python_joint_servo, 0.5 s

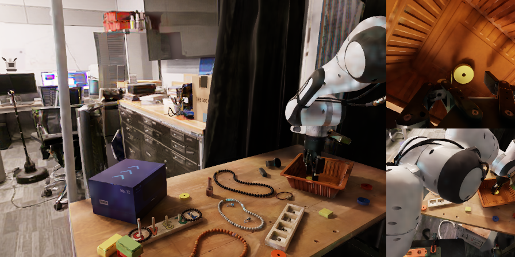R joints -32 38 -16 -94 13 128 -97, 478 -485 26, -2 1 -100, -69 73 2, 55. Camera 128 478 466, 70 -67 -25, -69 -72 -3
arm.servo_j([-0.565, 0.661, -0.271, -1.637, 0.228, 2.241, -1.697])
arm.gripper.move(0.055)

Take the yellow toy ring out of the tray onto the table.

arm.servo_j([-0.569, 0.675, -0.264, -1.642, 0.236, 2.284, -1.702])
arm.gripper.move(0.015)
